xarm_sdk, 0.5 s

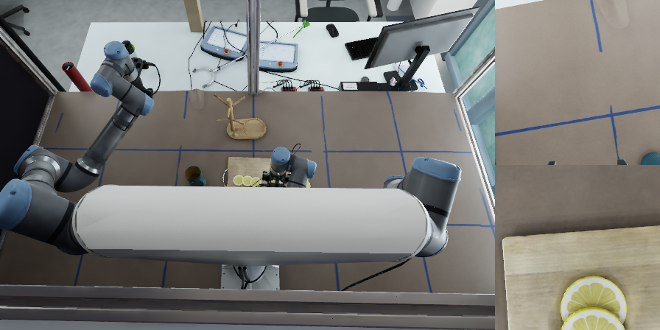R 400 -125 28, 0 0 -100, 12 99 0, 76. L 649 486 375, 0 1 -100, -17 -99 -1, 60. Camera -189 -13 1516, 42 2 -91, 1 -100 -2
right.set_servo_cartesian([400.4, -125.2, 28.4, -179.9, -0.1, 173.2])
right.set_gripper_position(739)
left.set_servo_cartesian([649.4, 485.9, 374.7, -179.5, 0.1, -9.8])
left.set_gripper_position(579)

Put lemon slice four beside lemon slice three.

right.set_servo_cartesian([397.5, -96.3, 54.7, -180.2, -0.2, 173.6])
right.set_gripper_position(164)
left.set_servo_cartesian([649.3, 486.0, 374.7, -179.4, 0.1, -9.9])
left.set_gripper_position(581)
